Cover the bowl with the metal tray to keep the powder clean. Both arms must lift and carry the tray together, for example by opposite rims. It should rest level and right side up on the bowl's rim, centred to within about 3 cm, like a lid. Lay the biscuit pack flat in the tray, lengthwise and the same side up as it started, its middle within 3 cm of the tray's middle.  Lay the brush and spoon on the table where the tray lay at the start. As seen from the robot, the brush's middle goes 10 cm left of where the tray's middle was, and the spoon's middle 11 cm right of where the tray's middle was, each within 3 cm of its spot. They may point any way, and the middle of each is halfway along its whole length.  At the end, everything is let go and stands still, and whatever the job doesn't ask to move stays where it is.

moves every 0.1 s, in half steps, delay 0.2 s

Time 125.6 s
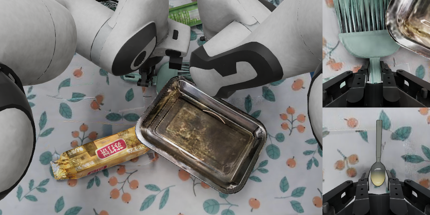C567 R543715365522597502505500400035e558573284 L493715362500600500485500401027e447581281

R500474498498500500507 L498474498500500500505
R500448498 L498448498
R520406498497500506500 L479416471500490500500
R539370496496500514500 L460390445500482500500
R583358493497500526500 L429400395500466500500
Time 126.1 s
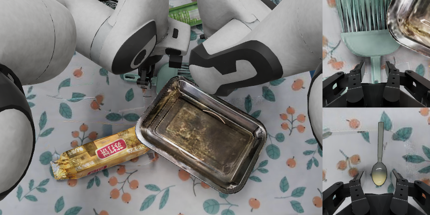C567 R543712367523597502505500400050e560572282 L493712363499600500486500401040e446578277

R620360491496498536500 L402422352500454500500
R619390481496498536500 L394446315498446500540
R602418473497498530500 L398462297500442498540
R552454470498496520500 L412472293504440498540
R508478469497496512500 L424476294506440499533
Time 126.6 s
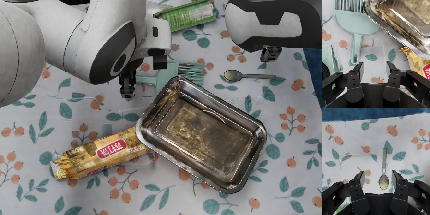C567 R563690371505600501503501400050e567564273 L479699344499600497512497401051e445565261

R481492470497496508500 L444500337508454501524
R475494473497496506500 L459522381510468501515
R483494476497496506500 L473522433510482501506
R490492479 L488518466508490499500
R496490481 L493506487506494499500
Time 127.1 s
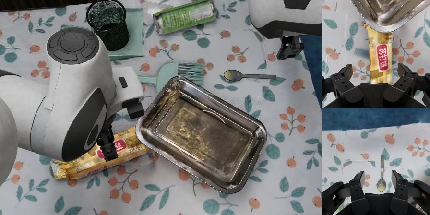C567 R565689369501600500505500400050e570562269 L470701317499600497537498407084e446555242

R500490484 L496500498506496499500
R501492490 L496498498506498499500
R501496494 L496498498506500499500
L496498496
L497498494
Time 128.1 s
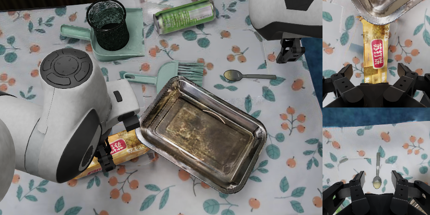C567 R564687366500600499506499400050e569561267 L469701315499600500539501408084e446555240

R500502504
R500502504
R500502504 L504516500
R500502504 L504532500
R500502504 L504552502
R500502504 L504568502
R500502504 L504574502
R500502504 L504574504
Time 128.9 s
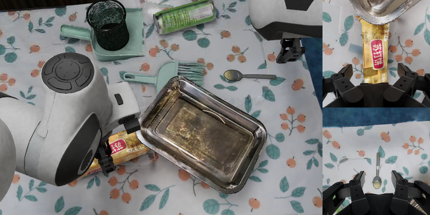C567 R564687366500600499506499400050e569561267 L469704315499600502538502408084e446556243

R500502504 L506556505
R500502504 L509538509
L509522513
L506514515
L505510513
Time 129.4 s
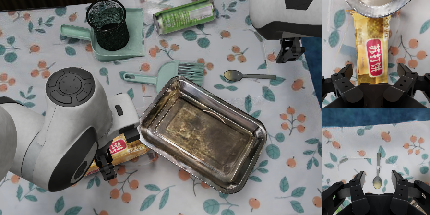C567 R564687367500600499506499400050e569561267 L469712314500600500538500408084e444559251

L503510510
L503512508
L503510506
L502508504
hold
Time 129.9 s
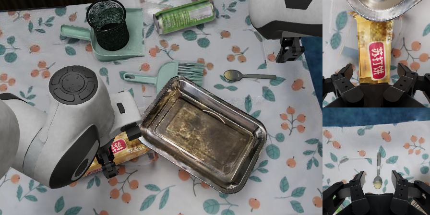C567 R564687367500600499506499400050e569561268 L469713315500600500539501408084e444559253

hold
hold
L498496498
L498496498
L498496498
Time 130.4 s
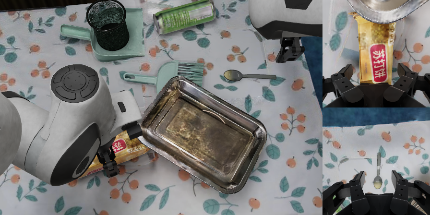C567 R564687367500600499506499400050e569561268 L470714316500600500539500408084e444560254

L498496498
L498496498
L498496498
L498496498
L498494498500500500460
L498494498500500500460
L498494498500500500460
L498496496500500500460
L499498494498500500460
L499500494498500500460
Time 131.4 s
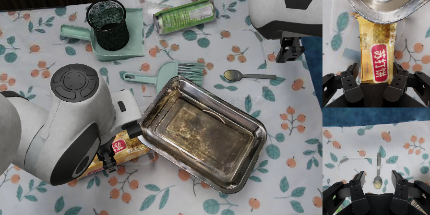C567 R564687367500600499506499400050e569561268 L470713316500600501539501408054e444560254

L487494487498508500460
L472486479498516500460
L457478457498538500490
L442472439500556500490
L456450429502570500490
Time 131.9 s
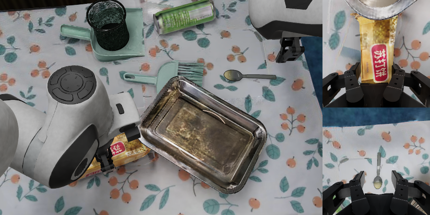C567 R564687367500600499506499400050e569561268 L468713314500600499533499406054e444558250

L474430427504578502490
L515404437506580503490
L546384449506582505490
L585378473506572505490
L611380494506564503490
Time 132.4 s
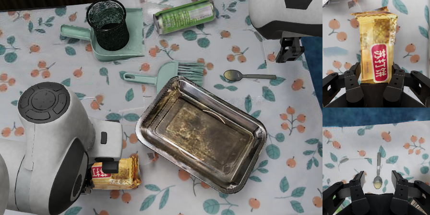C567 R564687367500600499506499400050e569561268 L465704302502600497490498401054e448554233

L631400517506550503490
L643420534502540500490
L649446551500532498490
L652466563496526498490
L655488576494520497490
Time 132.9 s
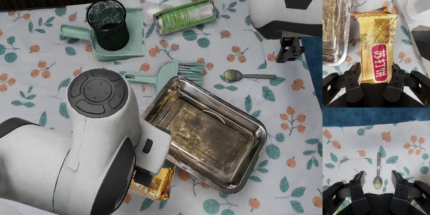C567 R564687367500600499506499400050e569561268 L487686302499600502459502409054e453553217

L658508582492518497490
L655532588491516495490
L651550591491516495490
L622568578489514495490
L598578563489512495490
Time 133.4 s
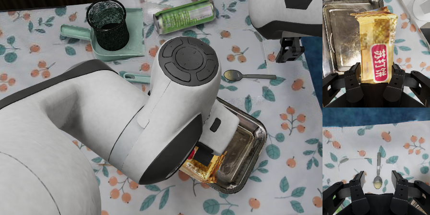C567 R564687367500600499506499400050e569561268 L511684314498600505446503416054e454555233

L564576543490506497490
L539566532494502499490
L523550525
L518536522
L518522522
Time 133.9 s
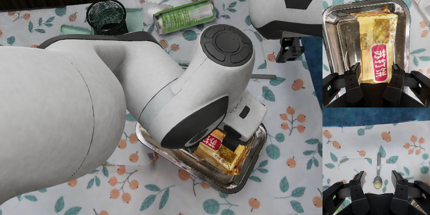C567 R564687367500600499506499400050e569561268 L521695319499600499441499419054e454561254

L516514522
L516510522
L516510522
L516510520
L516510520
L514510516
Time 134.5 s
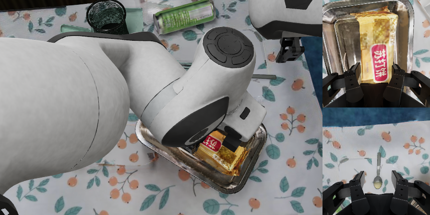C567 R564687367500600499506499400050e569561268 L522697320498600499441498419054e454563257

L511508511
L505506507
hold
hold
L498496498
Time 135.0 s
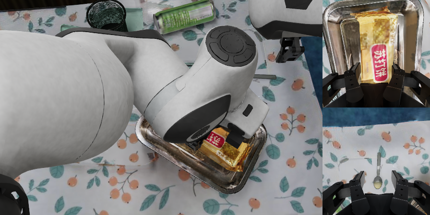C567 R564688367500600499506499400050e569561268 L524699322500600500442500419054e455564260

L498494498
L498496498
L496496498
L496496498
L496496498
L496496498
L496496498
L496496498500500500530
L496498498500500500530
L496498498500500500530
L496500496500500500523
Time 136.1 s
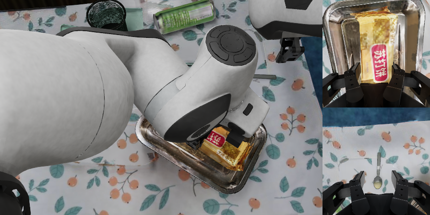C567 R564687367500600499506499400050e569561267 L524698322500600500442500419061e455564260

L496470496498500500515
L497440494498500500506
L485404494
L467380492
L429384488
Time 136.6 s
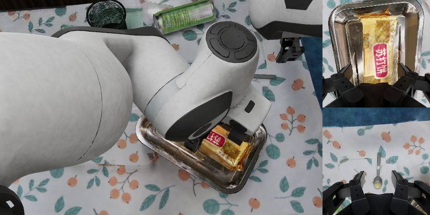C567 R564687367500600499506499400050e569561267 L524693323501600501443501418084e454562254

L397398482498504504500
L394426480498506504500
L406448477498506504500
L440472477496506504500
L470488481496506502500
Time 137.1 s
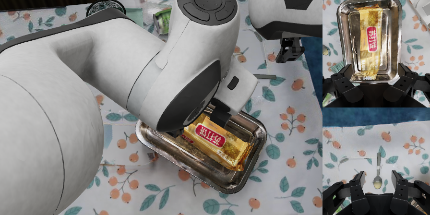C567 R564687367500600499506499400050e569561267 L511675323500600502444502417084e453555238

L490498485494506499500
L497502488494504499500
L501502490492504497500
L501502492494504497500
L501500494494504499500
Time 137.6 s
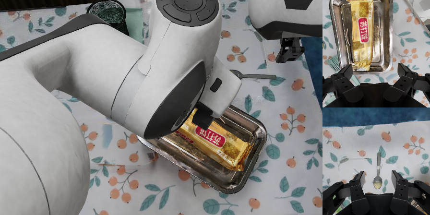C567 R564687367500600499506499400050e569561267 L507673322499600502443501418084e453553231

hold
hold
hold
L504496504
L504498504
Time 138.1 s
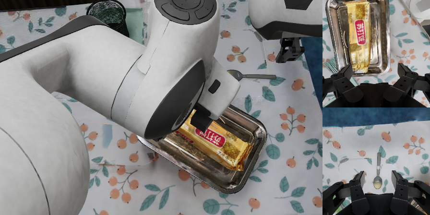C567 R564687367500600499506499400050e569561267 L507674320499600500442500419084e453553231

L504498502
hold
hold
hold
hold
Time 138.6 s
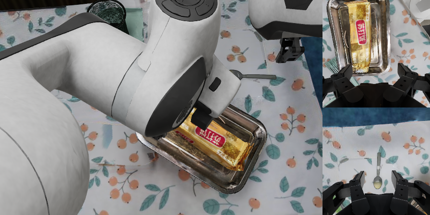C567 R564687367500600499506499400050e569561267 L507673321499600500442500419084e453553231

hold
hold
hold
hold
hold
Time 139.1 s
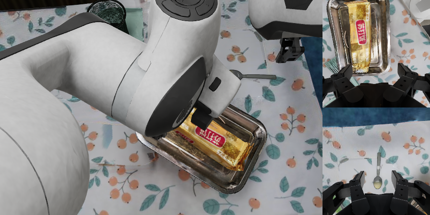C567 R564687367500600499506499400050e569561267 L507673321499600500442500419084e453553231

hold
hold
hold
hold
hold
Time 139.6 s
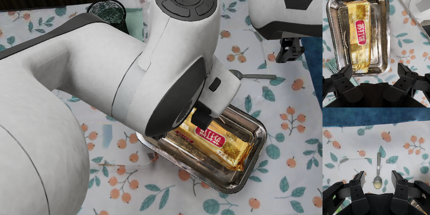C567 R564687367500600499506499400050e569561267 L507673321499600499442499419084e453553231

done
